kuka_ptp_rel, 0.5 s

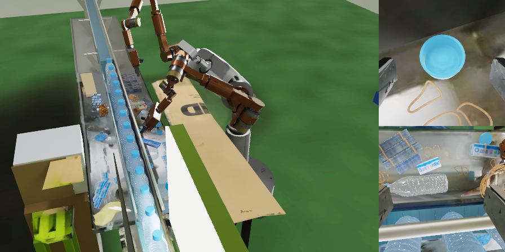R joints -40 -70 122 -119 -4 -70 63, 570 -268 275, -12 18 -98, 18 97 15, 57. L joints 106 -103 -127 -97 121 -37 59, 635 -55 35, 54 -31 -78, -50 -87 0, 58. Base. Camera 1172 1592 1222, -37 -74 -56, -89 45 0

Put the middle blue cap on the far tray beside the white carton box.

R: GRIP(55.8)
L: PTP_REL {A1 4.51, A2 1.49, A3 -1.63, A4 1.86, A5 2.28, A6 -2.78, A7 1.40}
L: GRIP(35.0)
